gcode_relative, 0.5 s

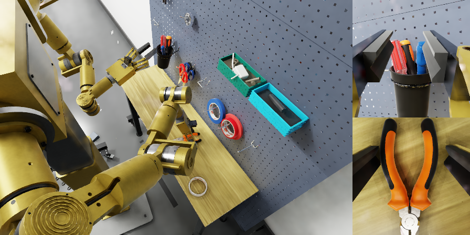R 489 -74 10, 33 -8 -94, -23 -97 0, 68. L 411 272 332, 92 37 16, 39 -90 -17, 32. Camera 198 -560 984, 22 54 -82, 93 -38 0

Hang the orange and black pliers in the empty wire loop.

T1 G91 G1 X-0.7 Y1.2 Z0.8 A0.2 B-0.1 C0.1 S15.5
T2 G91 G1 X0.0 Y0.0 Z0.0 A0.0 B0.0 C0.0 S33.6
